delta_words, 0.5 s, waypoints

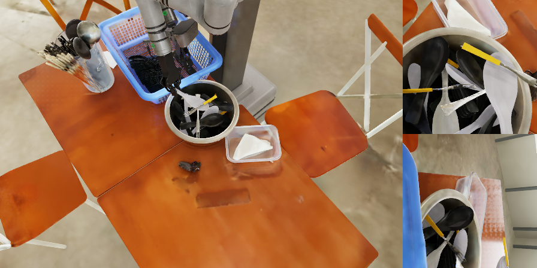R -43 695 610, 41 45 -79, 20 -89 -41, 44. L -82 723 521, 19 92 -34, -45 -23 -86, 15. Camera 916, 0 89 45, 100 0 0

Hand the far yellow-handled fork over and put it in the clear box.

R right 9 up 1 near 15 tipnear 4 ccw 3 tipleft 4 open 1 L left 21 down 1 away 7 ccw 5 close 15
